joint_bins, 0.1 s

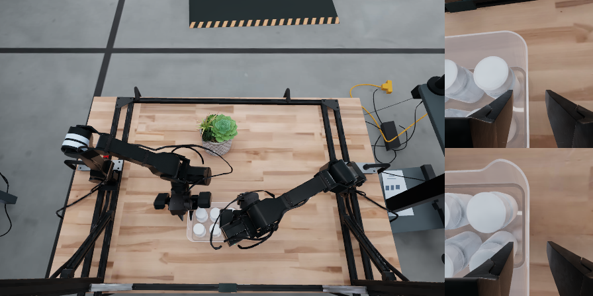R joints 27 130 115 -75 12 118, -171 -54 97, 18 13 -97, 0 -99 -14, 26. L joints -7 100 62 -38 40 78, -162 141 94, -64 -11 -76, 0 99 -14, 25. Camera -339 25 1046, 42 -1 -91, 1 -100 1

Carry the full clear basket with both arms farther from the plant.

128 126 130 125 128 128 83 129 124 128 123 128 129 83
